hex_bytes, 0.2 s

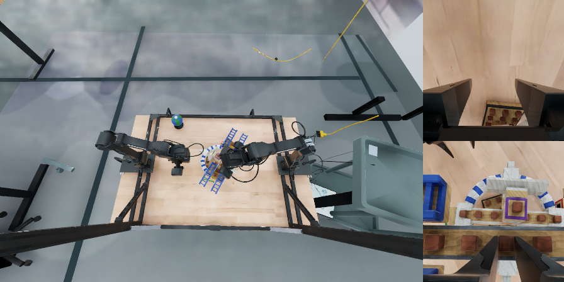R 72 806 256, -43 87 25, 50 0 86, 13. L -178 970 288, 26 97 0, 3 -1 100, 55. Camera 1046, 0 91 41, 100 0 0

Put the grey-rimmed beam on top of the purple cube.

86A83A8547DE7FC837FFF8008008008008008004EE
